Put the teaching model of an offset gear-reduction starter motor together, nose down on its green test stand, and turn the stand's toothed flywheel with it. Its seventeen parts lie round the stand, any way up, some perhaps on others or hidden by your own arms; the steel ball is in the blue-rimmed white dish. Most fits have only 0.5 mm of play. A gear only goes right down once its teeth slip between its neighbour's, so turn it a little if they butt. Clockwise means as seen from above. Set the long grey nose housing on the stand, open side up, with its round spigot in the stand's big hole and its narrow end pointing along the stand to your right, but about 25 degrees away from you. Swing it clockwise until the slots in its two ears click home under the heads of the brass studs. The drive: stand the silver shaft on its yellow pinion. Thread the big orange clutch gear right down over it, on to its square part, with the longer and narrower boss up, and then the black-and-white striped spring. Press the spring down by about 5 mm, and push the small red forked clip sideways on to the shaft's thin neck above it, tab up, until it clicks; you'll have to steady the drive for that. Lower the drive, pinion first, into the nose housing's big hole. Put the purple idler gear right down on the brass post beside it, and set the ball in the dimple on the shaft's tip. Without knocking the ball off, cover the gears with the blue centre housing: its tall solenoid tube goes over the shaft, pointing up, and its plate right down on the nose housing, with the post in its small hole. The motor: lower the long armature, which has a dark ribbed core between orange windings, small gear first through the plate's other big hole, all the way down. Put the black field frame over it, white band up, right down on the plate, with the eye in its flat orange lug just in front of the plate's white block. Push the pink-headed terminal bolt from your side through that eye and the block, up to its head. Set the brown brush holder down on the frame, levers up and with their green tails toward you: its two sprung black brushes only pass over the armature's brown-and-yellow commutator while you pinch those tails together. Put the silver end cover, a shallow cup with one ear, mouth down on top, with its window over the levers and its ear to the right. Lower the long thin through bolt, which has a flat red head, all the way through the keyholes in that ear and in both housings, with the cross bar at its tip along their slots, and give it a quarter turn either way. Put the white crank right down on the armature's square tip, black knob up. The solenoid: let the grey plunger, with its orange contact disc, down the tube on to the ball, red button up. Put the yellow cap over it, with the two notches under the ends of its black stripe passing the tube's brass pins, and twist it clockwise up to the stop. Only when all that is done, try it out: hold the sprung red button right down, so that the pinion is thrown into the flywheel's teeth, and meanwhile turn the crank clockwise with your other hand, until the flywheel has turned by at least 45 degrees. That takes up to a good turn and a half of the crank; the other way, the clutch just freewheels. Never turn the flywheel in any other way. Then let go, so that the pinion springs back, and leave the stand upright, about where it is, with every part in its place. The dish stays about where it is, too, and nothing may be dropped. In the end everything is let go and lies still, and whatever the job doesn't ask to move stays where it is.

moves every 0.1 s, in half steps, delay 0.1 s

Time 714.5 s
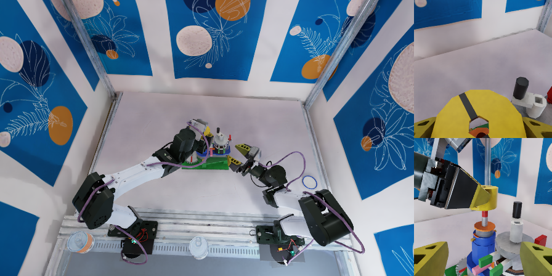C557 R529691359421483558559500581055 L502688382545535582588500452057

L506536506
L506532506
L506526506
L506518506
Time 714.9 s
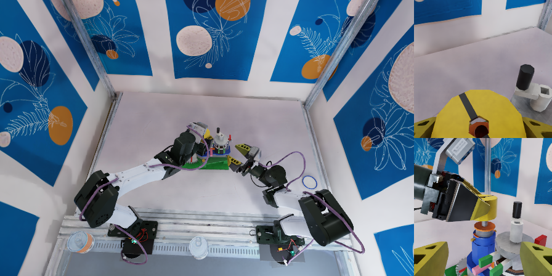C557 R529691359421483558559500581055 L502692382545534583588500452057

L506520506
L506522506
L504528504
L504530504
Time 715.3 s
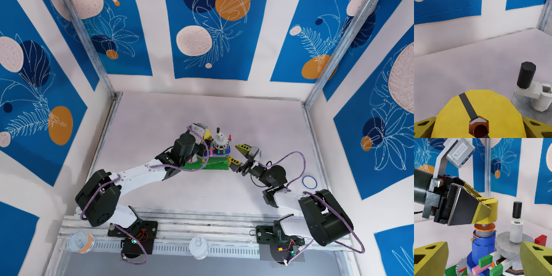C557 R529691359421483558559500581055 L502694382545533583588499452057

L504524504
L504516504
L504510504
L504510504
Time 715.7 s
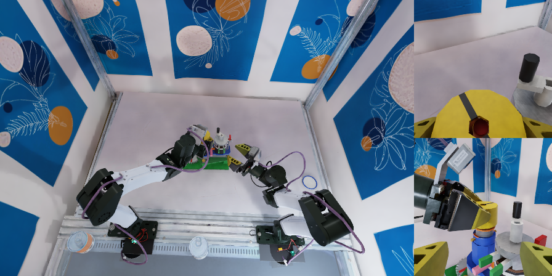C557 R529691359421483558559500581055 L502695382545533583588499452057

L504512504
L504512504
L502512502
L502506502
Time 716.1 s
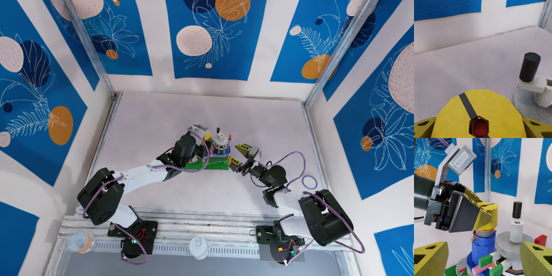C557 R529691359421483558559500581055 L503696382545534583588500452057

hold
hold
hold
hold
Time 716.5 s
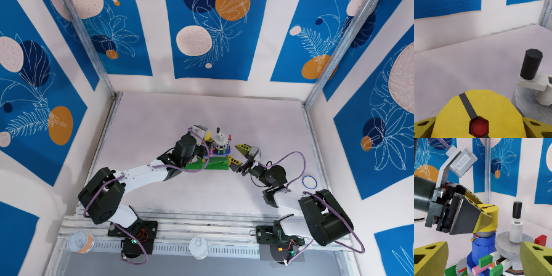C557 R529691359421483558559500581055 L503697382545534583588500452057

hold
L500504500
L500510500
L500514500502500500490
L500520500
L500522500
L500516500
